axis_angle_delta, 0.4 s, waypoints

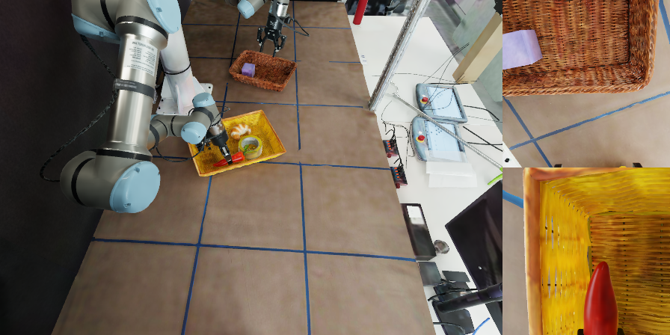R 276 -426 48, 25 -13 -96, -39 89 -22, 30. L 428 78 245, -20 -26 -94, 90 -42 -7, 65. Camera 425 -1136 1004, -4 57 -82, 100 6 -1

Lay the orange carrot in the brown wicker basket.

right position: 1.7 4.5 8.9; rotation: 0.22 -0.02 0.97 4.6; gripper: 0.0
left position: 3.8 -8.1 3.6; rotation: 0.18 0.41 -0.89 5.3; gripper: 6.6
